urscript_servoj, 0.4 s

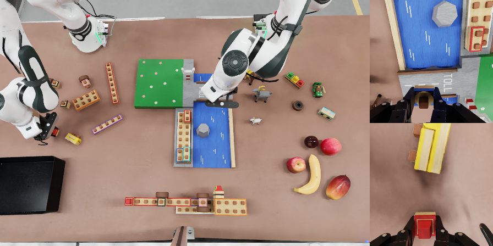R joints 12 27 -21 -127 19 151 -100, 532 -630 15, 0 0 -100, 97 -24 0, 31. L joints -48 15 11 -110 -11 113 -27, 421 163 191, -23 1 -97, -9 -100 1, 31. Camera 855 34 1047, -33 -1 -94, 0 100 -2
servoj([0.2043, 0.4630, -0.3751, -2.2228, 0.3391, 2.6377, -1.7418]) # right
rq_move(166) # right
servoj([-0.8460, 0.2542, 0.1857, -1.9177, -0.1971, 1.9687, -0.4688]) # left
rq_move(167) # left

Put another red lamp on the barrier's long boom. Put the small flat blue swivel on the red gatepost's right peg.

rq_move(255) # right
servoj([-0.8596, 0.4637, 0.1573, -1.6614, -0.2330, 1.9089, -0.5584]) # left
rq_move(255) # left
